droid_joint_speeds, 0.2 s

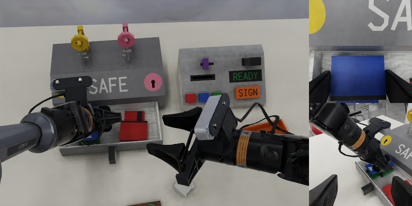R joints 23 90 -36 -56 -42 44, 267 13 195, 38 87 -32, 88 -45 -16, 62. L joints -27 108 -53 54 18 -76, 392 177 47, 54 3 -84, 6 -100 0, 63. Camera -16 37 729, 55 -2 -84, -4 -100 0

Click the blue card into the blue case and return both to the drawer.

[0.00, -0.01, 0.00, 0.00, 0.01, 0.02, 0.38, 0.00, 0.07, 0.01, 0.22, -0.05, -0.24, 0.78]
